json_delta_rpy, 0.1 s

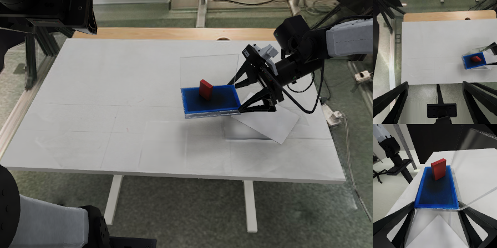R 356 39 78, -29 87 -40, 96 26 -13, 85. L 278 351 314, 49 -1 -87, -3 -100 0, 98. Camera -80 126 546, 59 6 -80, 6 -100 -3

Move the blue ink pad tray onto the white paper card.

{"right": {"position": {"x": -2.0, "y": -6.4, "z": 0.4}, "rotation": {"roll": 0.1, "pitch": 0.0, "yaw": -2.0}, "grip": 0.80}}
